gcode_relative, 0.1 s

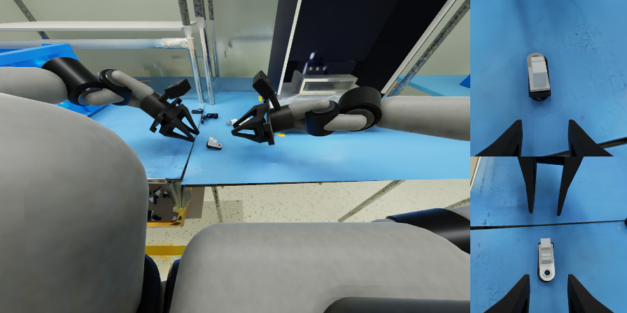R 371 54 79, 15 92 -36, 99 -14 6, 25. L 387 178 48, -15 -72 -68, -98 21 0, 30. Base. Camera 62 60 296, 69 -1 -72, 0 -100 0

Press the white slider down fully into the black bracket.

T1 G91 G1 X-0.2 Y-0.4 Z0.0 A0.0 B0.0 C0.0 S25.7
T2 G91 G1 X1.4 Y0.2 Z3.2 A0.0 B-0.5 C0.0 S30.0
